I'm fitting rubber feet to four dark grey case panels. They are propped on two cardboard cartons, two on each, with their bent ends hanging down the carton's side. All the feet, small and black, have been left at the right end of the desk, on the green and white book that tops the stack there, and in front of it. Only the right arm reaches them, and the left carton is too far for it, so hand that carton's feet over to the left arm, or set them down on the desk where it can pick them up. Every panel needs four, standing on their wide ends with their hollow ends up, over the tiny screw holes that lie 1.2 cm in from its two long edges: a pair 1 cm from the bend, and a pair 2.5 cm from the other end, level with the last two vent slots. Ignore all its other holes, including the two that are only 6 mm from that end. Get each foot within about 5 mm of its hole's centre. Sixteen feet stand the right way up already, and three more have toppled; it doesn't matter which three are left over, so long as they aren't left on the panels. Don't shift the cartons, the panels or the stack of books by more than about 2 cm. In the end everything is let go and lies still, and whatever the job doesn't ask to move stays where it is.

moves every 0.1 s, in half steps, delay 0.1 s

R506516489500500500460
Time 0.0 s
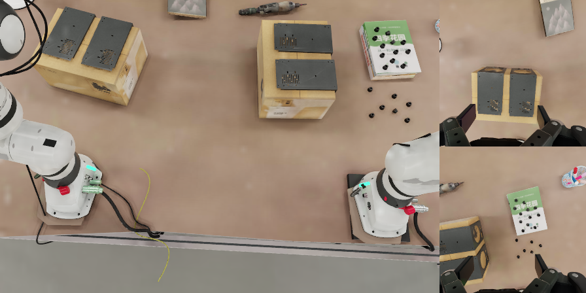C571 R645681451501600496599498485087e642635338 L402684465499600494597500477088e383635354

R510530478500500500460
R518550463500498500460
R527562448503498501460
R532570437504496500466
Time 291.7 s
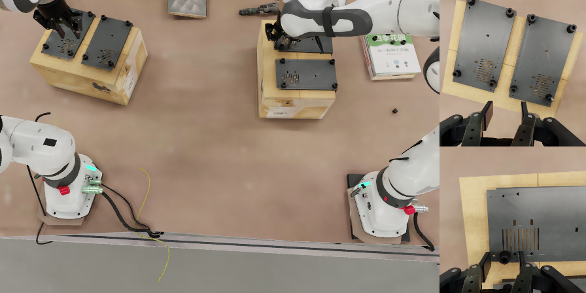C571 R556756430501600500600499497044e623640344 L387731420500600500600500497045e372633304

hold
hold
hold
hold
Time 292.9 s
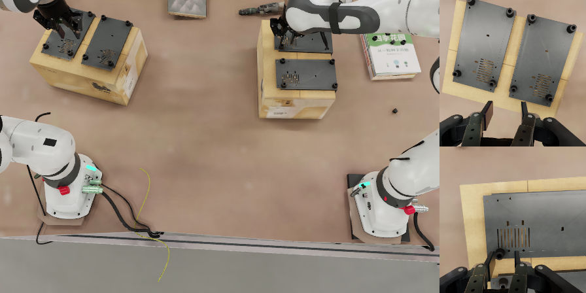C571 R560749432500600501600500496032e625638340 L387731420500600500600500497045e372633304

R591462520
R592476519
R593486516496496500500
R591490515496496500500
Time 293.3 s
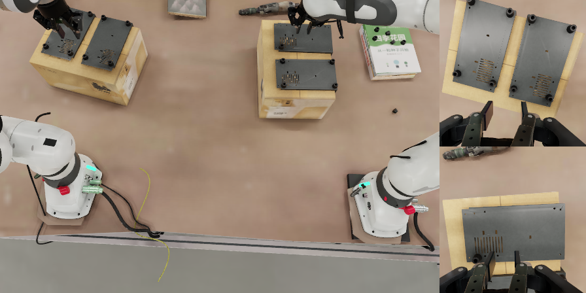C571 R573743436500600502600500495032e629636337 L387731420500600500600500497045e372633304

R593496516496496500500
R592498517496496500500
R590500518496496500500
R591504520
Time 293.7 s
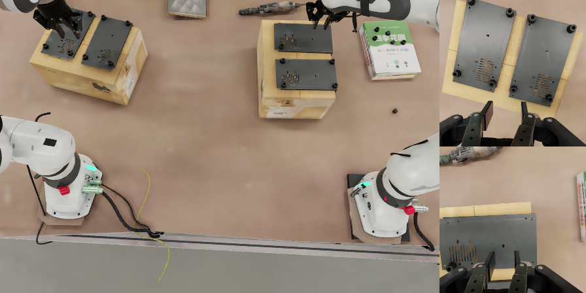C571 R588743440500600501600500495032e632635335 L387731420500600500600500497045e372633304

R589508521
R587510522
R586516524
R585520527
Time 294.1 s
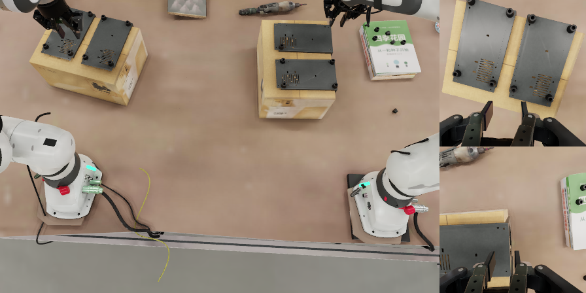C571 R602744444500600500600500495032e635635336 L387731420500600500600500497045e372633304

R582526530
R581534533
R579542538
R577546542
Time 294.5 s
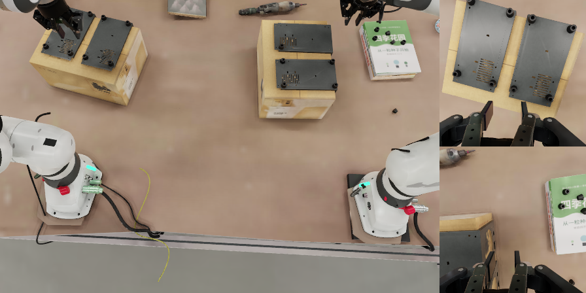C571 R616746446500600500600500495032e637635337 L387731420500600500600500497045e372633304

R576552544
R574554545
R573556548
R573558548
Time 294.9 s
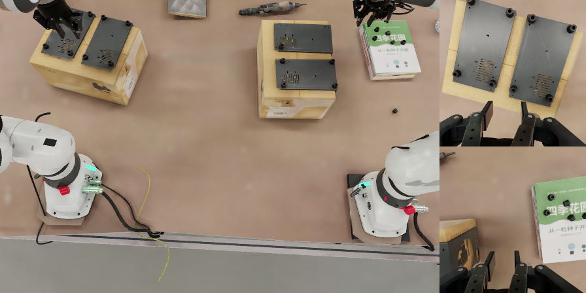C571 R628752450500600500600500495032e639637341 L387731420500600500600500497045e372633304

R572560551
R571560553
R569564554
R567568555
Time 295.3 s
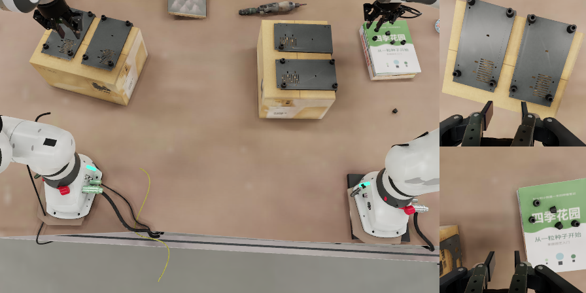C571 R640759453500600500600500495032e641639347 L387731420500600500600500497045e372633304

R561572551
R553572548
R540564543
R529558539
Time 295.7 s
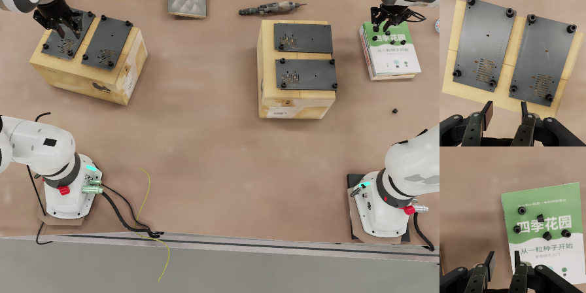C571 R649767456500600500600500495032e643642353 L387731420500600500600500497045e372633304

R521550536
R516544535
R514538531
R511534528
